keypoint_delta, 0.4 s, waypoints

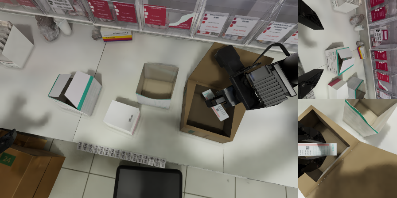R 233 592 208, -9 98 18, 90 0 44, 36. L -440 504 113, 35 58 73, 89 2 -45, 103. Camera 704, -1 94 34, 100 1 0

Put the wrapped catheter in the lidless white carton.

R486487505509500505490500496
